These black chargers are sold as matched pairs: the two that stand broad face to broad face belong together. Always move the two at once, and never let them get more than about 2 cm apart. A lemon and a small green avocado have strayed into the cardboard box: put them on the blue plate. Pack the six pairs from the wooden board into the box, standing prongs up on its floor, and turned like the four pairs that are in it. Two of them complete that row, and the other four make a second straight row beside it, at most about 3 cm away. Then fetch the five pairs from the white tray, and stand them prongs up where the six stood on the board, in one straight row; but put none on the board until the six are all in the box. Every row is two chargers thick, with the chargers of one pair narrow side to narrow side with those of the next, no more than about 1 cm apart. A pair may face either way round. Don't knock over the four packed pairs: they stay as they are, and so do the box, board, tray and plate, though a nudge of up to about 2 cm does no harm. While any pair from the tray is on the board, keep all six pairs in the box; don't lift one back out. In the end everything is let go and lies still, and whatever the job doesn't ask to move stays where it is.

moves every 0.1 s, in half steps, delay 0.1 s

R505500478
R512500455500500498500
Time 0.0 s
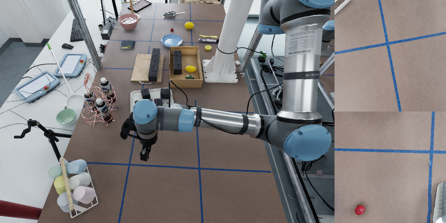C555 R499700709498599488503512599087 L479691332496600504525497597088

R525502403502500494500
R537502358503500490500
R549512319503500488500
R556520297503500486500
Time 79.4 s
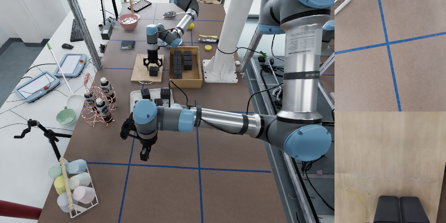C555 R473742515499597476600499494080 L479691332496600504525497597088

hold
hold
R500496502500502500460
R500494502500502500460
R500492502500502500460
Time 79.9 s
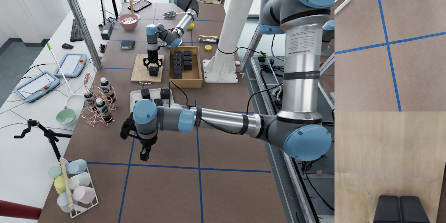C555 R473741515499597476600499494080 L479691332496600504525497597088

R500492502
R502474504500500500460
R502456504500500500460
R524416507500500500460
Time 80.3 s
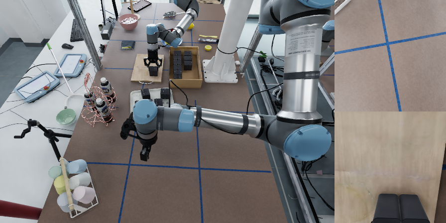C555 R474739515499597476600499493065 L479691332496600504525497597088

R544380508500500500460
R587372512
R623374514500498500490
R657400516
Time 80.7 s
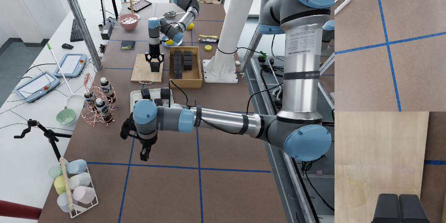C555 R480726515499597476600500494065 L479691332496600504525497597088

R683426516
R697454518500498500490
R705474517
R707494517500496500490
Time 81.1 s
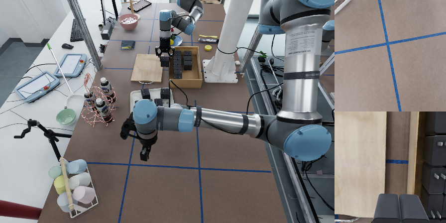C555 R502717516499597476600500495065 L479691332496600504525497597088

R709508517
R699522518
R691532516
R655532514
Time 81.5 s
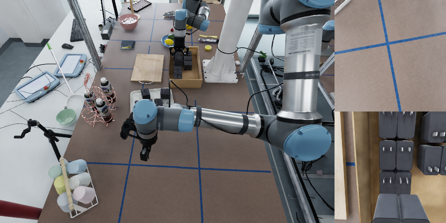C555 R527719518499597476600500496065 L479691332496600504525497597088

R621528512500498500490
R579520510
R546512508
R524506505
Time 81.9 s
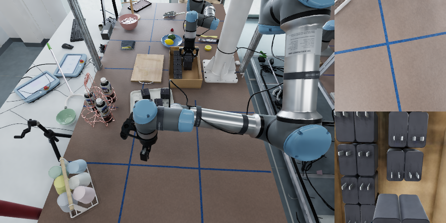C555 R541722519500597476600500497065 L479691332496600504525497597088

R512502503
R506502502
hold
hold
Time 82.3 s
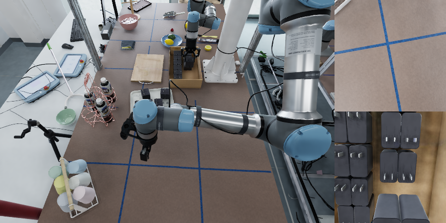C555 R542723520500597476600500497065 L479691332496600504525497597088

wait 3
R498532496
R498564494
R498598496
R500620498
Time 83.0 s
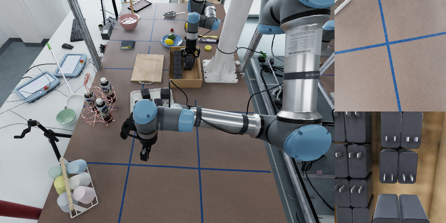C555 R542727519500597475600500497065 L479691332496600504525497597088

R500614504
R500600508
R500574508
R500552508
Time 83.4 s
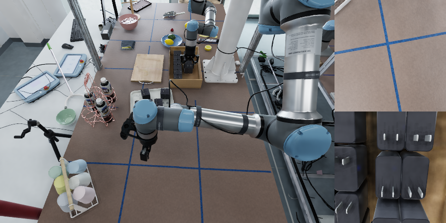C555 R542740519500597475600500497065 L479691332496600504525497597088

R502534506
R502522504
R502512502502500500514
R500508502502500500509
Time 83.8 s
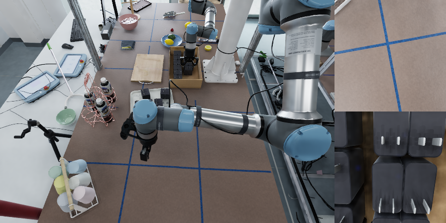C555 R542743520500597475600500497065 L479691332496600504525497597088

R500504500502500500509
R500502500500500500509
R500502500500500500509
hold
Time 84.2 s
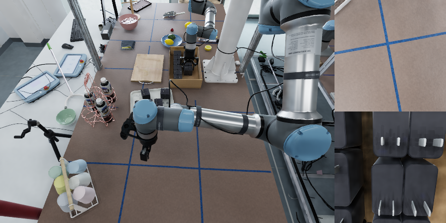C555 R542744520500597476600500497073 L479691332496600504525497597088

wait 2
R500478500 L495500522500498500500
R500456502 L490500547500496500500
R499404512502496500500 L477504601500490498500
R495360522502492500500 L466508650498484498500
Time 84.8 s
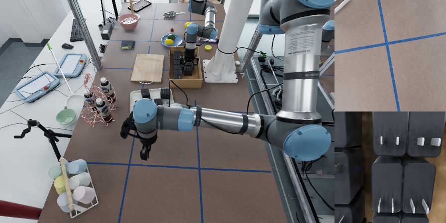C555 R543741520500597476600500497073 L478692335496600504523497597088

R487330549504480502500 L460530684498482498500
R482312571506470502500 L457552705498478498500
R474324610508456502500 L455570715498478498500
R469342640510442501500 L453582721498478498500
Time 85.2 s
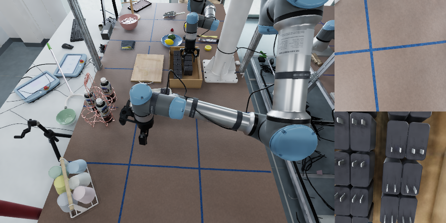C555 R541721526501597478600500506073 L473696356497600502515498599088

R463380672512430503500 L454590723498478498493
R458412694514422505500 L454594725498478498493
R455444709514416505514 L456596723500476498493
R451468719516412507514 L456596723500476498490
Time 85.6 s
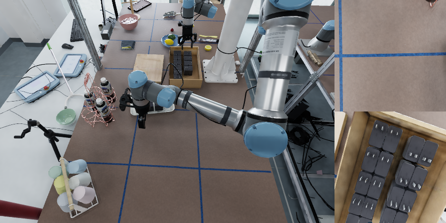C555 R536707546505599484594501535073 L467706383498600501506499600085

R452482723515410509514 L456596723500476496500
R450490725515408509514 L456596725500476496500
R450494725513408511509 L457594715498478496500
R450496725513408511500 L459590706498480496500
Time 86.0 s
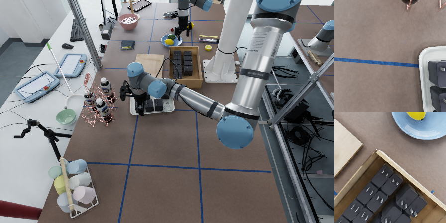C555 R530705573506600493574501568087 L461718409499600501496499600077

R451496715511410513500 L467574670498484498500
R453496705509414514500 L475558635500486498500
R463496668507430512500 L485538589500492500500
R471496634505444510500 L491522555
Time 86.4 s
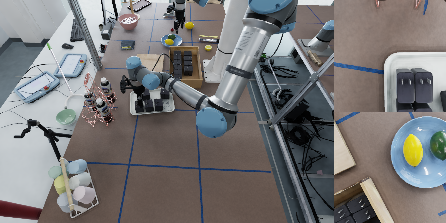C555 R524705598502600499544500590087 L457726429500600500489500599077

R481496587502464506500 L496512530
R489496553502478504500 L497506514
R493496528500490502500 L498504508
R497496514 L498502504
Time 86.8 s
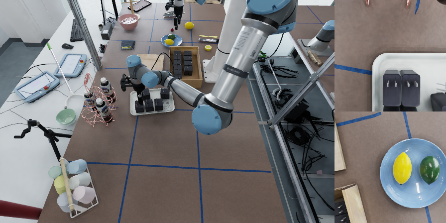C555 R522705608500600500530500595087 L457728432500600500488500599077

R498498506
R498498504
hold
hold
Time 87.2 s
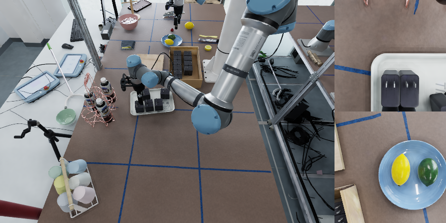C555 R522705609500600500530500596087 L457728433500600500488500599077

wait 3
L488530497
L476562495
L470586496
L468598498
L476586497
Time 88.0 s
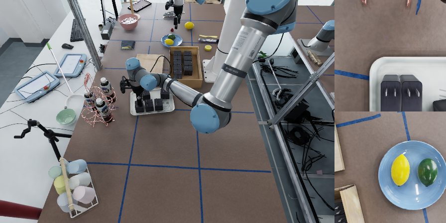C555 R522705609500600500530501595087 L454735432500600500488500599077

L484572499
L492548500
L496530500
L498516500
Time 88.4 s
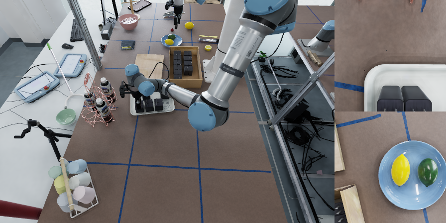C555 R522705609500600500530501595087 L452743432500600500488500599077

L500508500
hold
hold
hold
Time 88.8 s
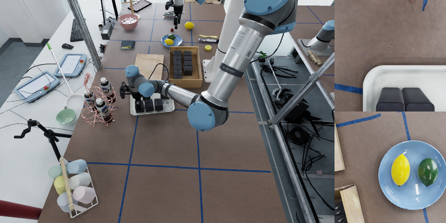C555 R522705609500600500530501595087 L452744432500600500488500599077

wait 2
L500498500500498500460
L500494500500500500460
L500492500500500500460
L500490500
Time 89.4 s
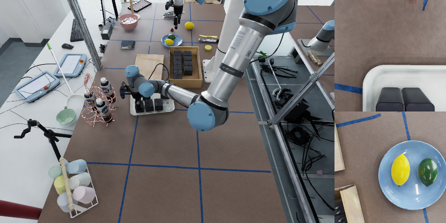C555 R522705609500600500530501595087 L452744432500600500488500599071

L500468500500500500460
L498446500500500500460
L498392498500500500460
L498346496500500500460
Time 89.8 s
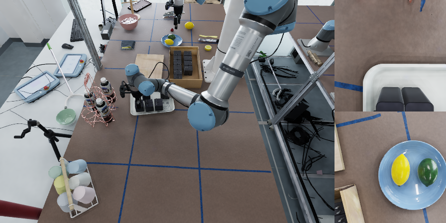C555 R522705609500600500530500595087 L452740432500600500488500599065

L510336540500476500490
L522340583500454500490
L539382636500426500490
L549418678500406500490
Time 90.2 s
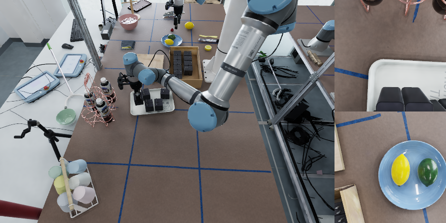C555 R522705609500600500530500595087 L454722438500600500476500597065

L557454705500394500490
L562476721500386500490
L564488729500384500490
L564496731500382500490
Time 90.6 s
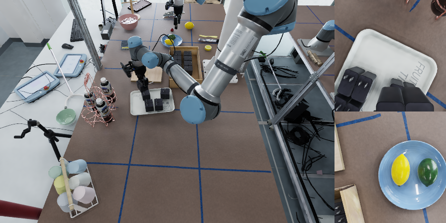C555 R522705609500600500530500595087 L461716466500600500432500573065

L566510731500382500490
L564524729500380500490
L559552709500392500490
L554576689500402500490
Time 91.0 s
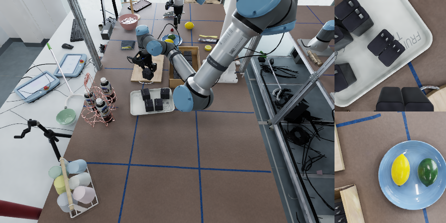C555 R522705609500600500530500595087 L468718490500600500407500537065

L539584638500428500490
L527582595500452500490
L517562555500472500490
L510540530500486500490
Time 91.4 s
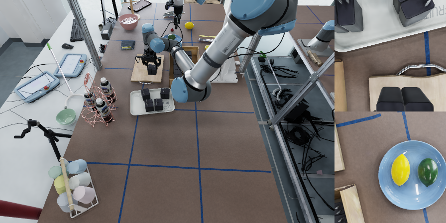C555 R522705609500600500530501595087 L472728506500600500400501509065

L505522514500494500490
L502510506
L500504504
hold
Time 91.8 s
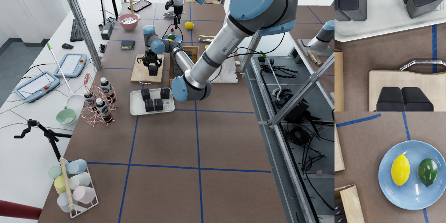C555 R522705609500600500530501595087 L473731508501600500400501507065

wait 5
L498522502
L496544506
L496560506
L498566504
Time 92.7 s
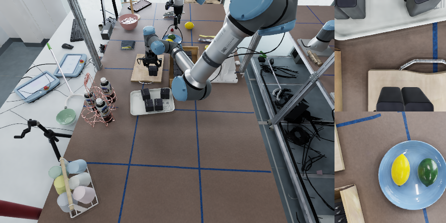C555 R522705609500600500530501595087 L473734509500600500400500507065

L500556502
L500544502
L500530500
L500518500
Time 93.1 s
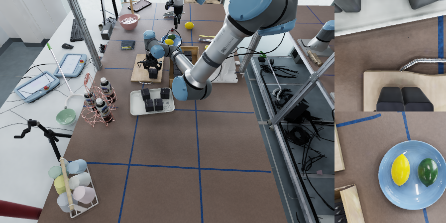C555 R522705609500600500530501595087 L472740509500600500400500507065

L500510500502500502514
L500506500502500502510
L500504500502500502510
L502504496500500500510
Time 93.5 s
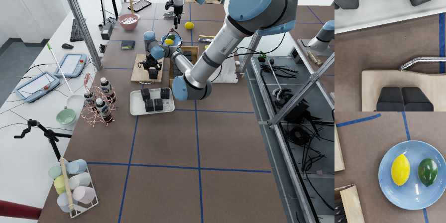C555 R522705609500600500530501595087 L472741510500600501400500507065

L502504496500500500510
L502502496
hold
hold
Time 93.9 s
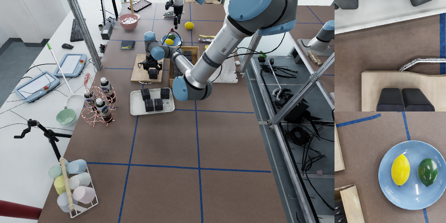C555 R522705609500600500530501595087 L472742509500600500400500507074

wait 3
L500476502
L500456502
L499408484
L496368468
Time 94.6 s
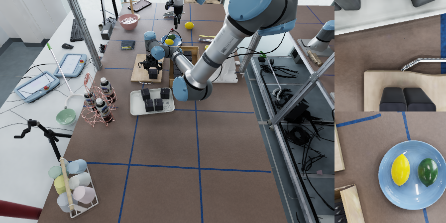C555 R522705609500600500530501595087 L473738509500600501400500507074

L496374414500518500500
L495396364500538500500
L497432322500570500500
L497462296500594500500
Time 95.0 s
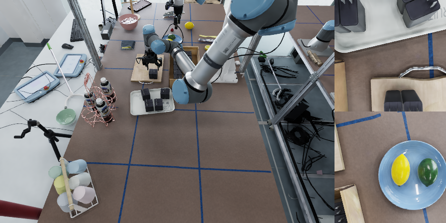C555 R522705609500600500530501595087 L473724498500600501401500517074

L499484282500612502507
L498498274500622502507
L498510272500628502507
L498516272500630502507
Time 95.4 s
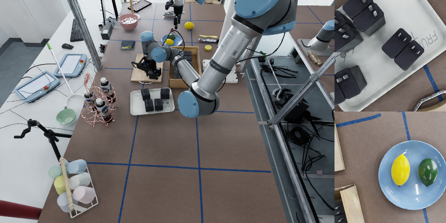C555 R522705609500600500530501595087 L473723472500600501420500560077

L499522282500626500500
L499526290500622500500
L499524330500600500500
L499520364500578500500
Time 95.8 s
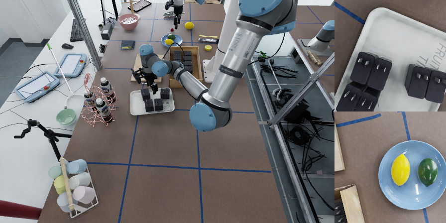C555 R522705609500600500530501595087 L473726446501600500461500592081

L499514412500550502500
L497508446500530502500
L497502472500516502500
L497500486500508500500
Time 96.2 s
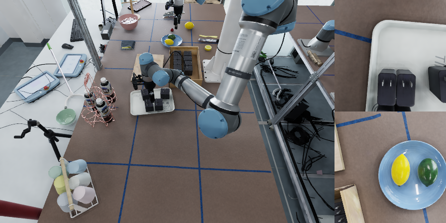C555 R522705609500600500530501595087 L473728436500600500481500598081

L496498492
L496498496
L498498496
hold
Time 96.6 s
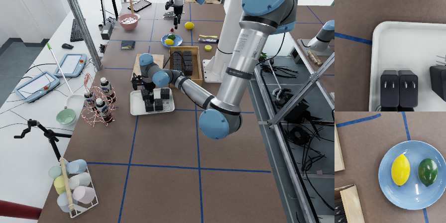C555 R522705609500600500530501595087 L473728435500600500483500599081

hold
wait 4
L488532499
L476564495
L470588496
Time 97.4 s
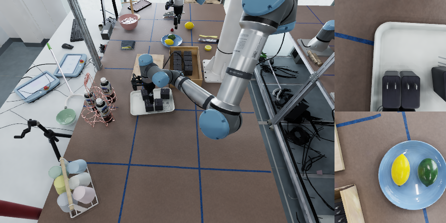C555 R522705609500600500530501595087 L472729434501600500482500598081

L470602498
L478590499
L486574501
L494550502
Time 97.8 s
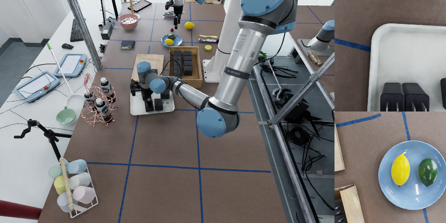C555 R522705609500600500530501595087 L468741433501600500482500598081

L498530504
L500516504
L500508506
L500504504
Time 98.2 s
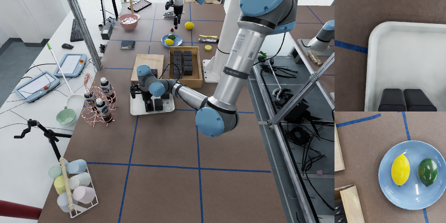C555 R522705609500600500530501595087 L468744433501600500482500598081

hold
hold
hold
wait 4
L500494500500498502460
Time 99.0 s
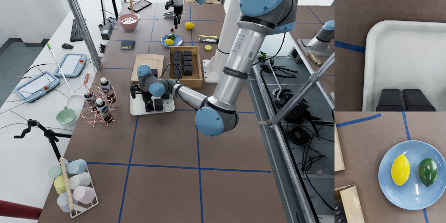C555 R522705609500600500530501595087 L468745434501600500483500599081

L500492500500498502460
L500492498500498500460
L500492498
L500474496500500500460
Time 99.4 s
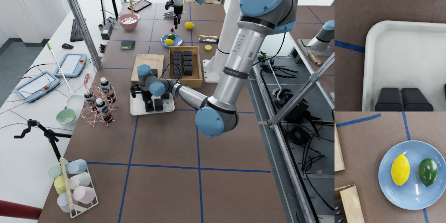C555 R522705609500600500530501595087 L468744434500600500482500598065

L498454498500500500460
L498404498500500500460
L498362498500500500460
L502358538
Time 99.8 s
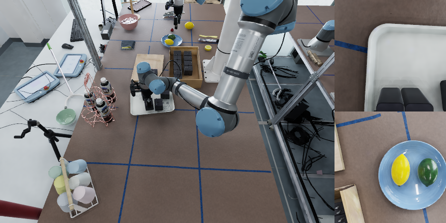C555 R522705609500600500530501595087 L468736434500600500482500598065

L504368578
L507406630500476500490
L509438670500452500490
L512466694500428500490
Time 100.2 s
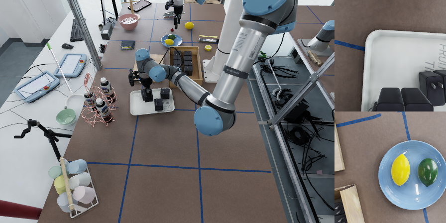C555 R522705609500600500530501595087 L468722444500600500478500597065

L515484710500412500490
L515494715500404500490
L515498717500400500490
L515500719500398500490
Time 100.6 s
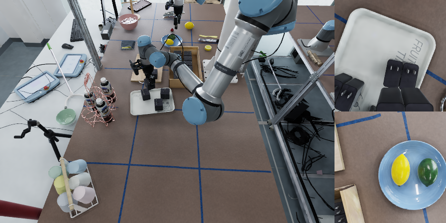C555 R522705609500600500530501595087 L470720469500600500444500583065

L515500719500398500490
L515502719500396500490
L515502719500396500490
L515502712500400500490
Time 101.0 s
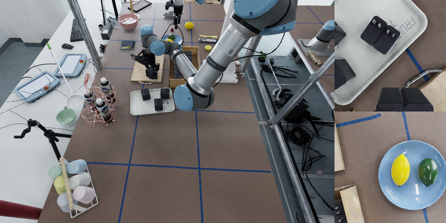C555 R522705609500600500530501595087 L471720496500600500414500552065

L515500704500404500490
L511500666500422500490
L509500632500438500490
L507500588500460500490
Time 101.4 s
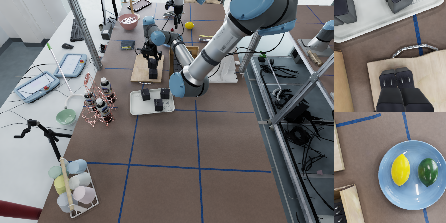C555 R522705609500600500530501595087 L473720518500600500401500517065

L505502554500476500490
L504502530500488500490
L501502516
L500502508
